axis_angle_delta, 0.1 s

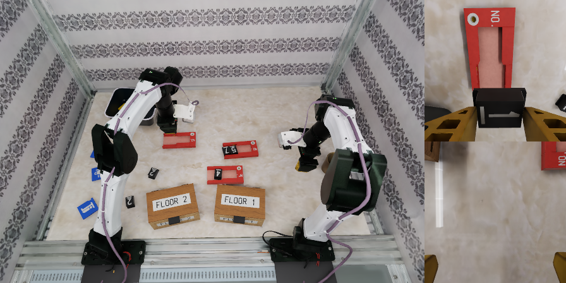R 279 -307 134, -1 32 -95, 100 6 0, 88. L 421 129 133, 6 -3 -100, -100 -2 -6, 33. Camera -167 -41 893, 56 2 -83, -1 -100 -3

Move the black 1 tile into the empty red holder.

right position: 0.0 0.0 0.0; gripper: 8.8
left position: 1.6 1.3 -4.1; rotation: 0.56 0.81 -0.19 2.8; gripper: 2.7
